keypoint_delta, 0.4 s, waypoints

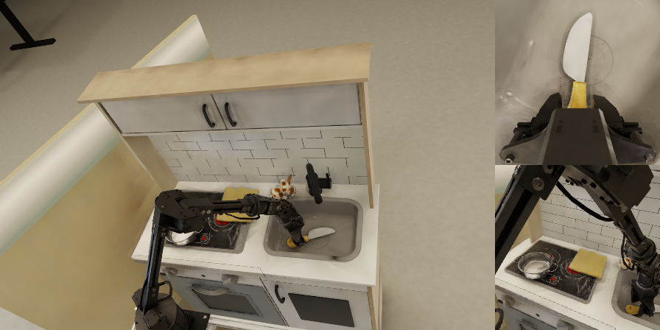R -119 886 539, 18 98 2, 29 -4 -96, 35. Camera 851, -21 71 67, 96 28 0

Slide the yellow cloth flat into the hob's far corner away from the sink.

R476451499498501507502501497
